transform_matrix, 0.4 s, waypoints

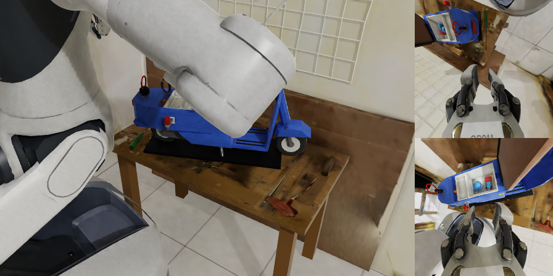R 331 -111 252, 58 48 -66, 45 -86 -23, 39. L 271 298 312, 15 -41 -90, -55 72 -42, 20. Camera -219 -780 684, 54 64 -55, 76 -65 0
right matrix: 0.678 0.452 0.579 0.331 0.166 -0.862 0.479 -0.111 0.716 -0.228 -0.660 0.252; gripper: 0.039
left matrix: -0.820 -0.554 0.146 0.271 -0.559 0.719 -0.413 0.298 0.123 -0.420 -0.899 0.312; gripper: 0.020

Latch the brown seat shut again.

right matrix: 0.454 0.722 0.522 0.357 0.405 -0.689 0.601 -0.146 0.794 -0.061 -0.605 0.279; gripper: 0.040
left matrix: -0.820 -0.554 0.145 0.271 -0.558 0.719 -0.413 0.298 0.125 -0.419 -0.899 0.312
